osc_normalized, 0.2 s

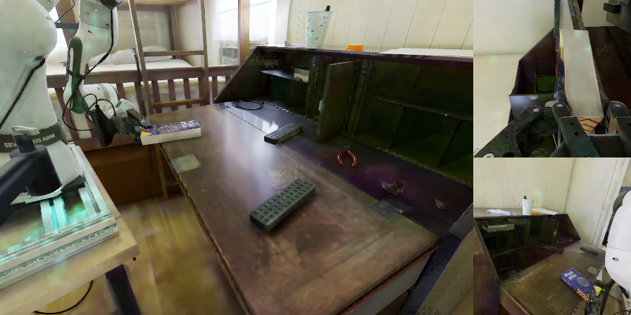R 290 102 -7, 26 -97 1, 3 -1 -100, 32. Camera 38 -672 288, 57 67 -47, 76 -65 0

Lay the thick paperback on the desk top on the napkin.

[0.017, 0.000, 0.114, -0.007, -0.009, 0.001, 1.00]
